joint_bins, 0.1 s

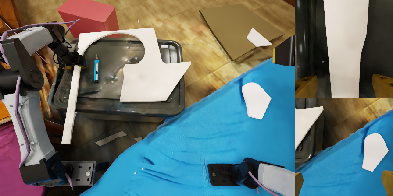R joints -12 77 96 -82 -7 -11, 278 -351 814, 47 2 -88, 2 -100 -2, 94. L joints 11 148 122 -57 0 4, 510 408 474, 12 2 -99, 12 -99 -1, 66. Camera 56 13 1059, 41 0 -91, 1 -100 0

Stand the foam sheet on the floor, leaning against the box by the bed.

128 128 128 128 128 128 255 128 128 128 128 128 128 178
